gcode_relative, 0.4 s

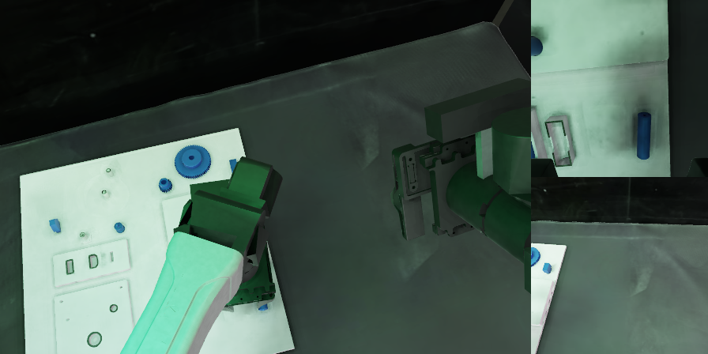R 340 -244 236, 76 1 -65, 2 -100 0, 73. L 316 -6 70, 8 -1 -100, -17 -99 0, 32. Camera 182 -7 757, 41 -11 -91, -31 -95 -2

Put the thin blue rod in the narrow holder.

T2 G91 G1 X-5.2 Y-9.1 Z-4.6 A-0.2 B0.1 C0.1 S28.4
